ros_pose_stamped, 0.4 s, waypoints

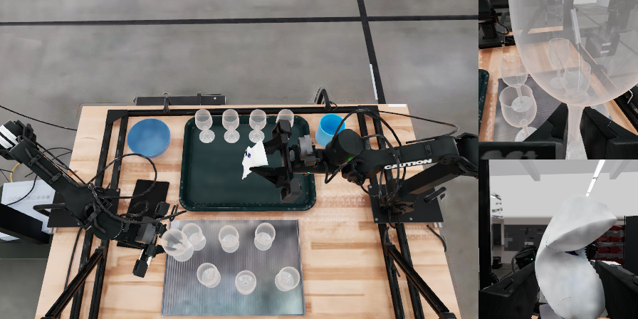R -9 -20 413, -7 96 26, 100 8 0, 40. L -159 159 223, -24 -90 -35, -97 26 0, 8. Camera -302 4 1047, 42 1 -91, -1 -100 -1
right_pose: {position: {x: -0.0089, y: -0.0198, z: 0.4133}, orientation: {x: -0.413, y: -0.447, z: -0.539, w: 0.582}}
right_gripper: {position: 0.0398}
left_pose: {position: {x: -0.1588, y: 0.1590, z: 0.2233}, orientation: {x: 0.500, y: -0.653, z: 0.347, w: 0.452}}
left_gripper: {position: 0.0077}

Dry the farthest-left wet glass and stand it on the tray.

right_pose: {position: {x: -0.0087, y: -0.0198, z: 0.4135}, orientation: {x: -0.413, y: -0.447, z: -0.540, w: 0.582}}
right_gripper: {position: 0.0351}
left_pose: {position: {x: -0.1472, y: 0.1462, z: 0.2322}, orientation: {x: 0.512, y: -0.643, z: 0.355, w: 0.445}}
left_gripper: {position: 0.0000}
